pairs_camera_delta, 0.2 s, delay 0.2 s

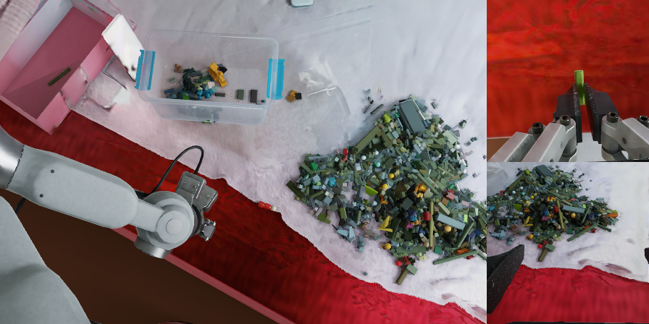R 402 316 997, 21 -59 78, 97 24 -8, 100. L -86 135 1231, 13 16 98, 89 41 -19, 6. Camera 1274, 0 -29 -96

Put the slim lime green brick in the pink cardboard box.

L: position x=-12 y=-36 z=-10 rotation rx=-0.7 ry=+6.4 rz=+15.0 grip=-6
